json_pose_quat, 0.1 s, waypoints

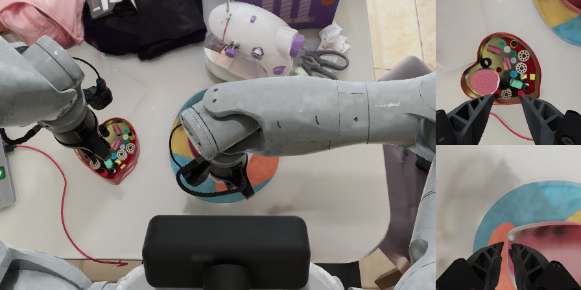R 285 12 19, 0 0 -100, 84 54 0, 13. L 314 262 79, 1 0 -100, -66 -75 -1, 34. Camera -7 -17 886, 38 6 -92, 3 -100 -5
{"right": {"position": [0.285, 0.012, 0.019], "rotation": [0.000, -0.479, -0.878, 0.001], "gripper": 0.013}, "left": {"position": [0.314, 0.262, 0.079], "rotation": [0.002, -0.936, 0.352, -0.004], "gripper": 0.034}}

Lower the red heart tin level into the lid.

{"right": {"position": [0.284, 0.008, 0.043], "rotation": [0.002, -0.480, -0.877, -0.004], "gripper": 0.015}, "left": {"position": [0.307, 0.244, 0.074], "rotation": [0.000, -0.934, 0.357, -0.003], "gripper": 0.011}}
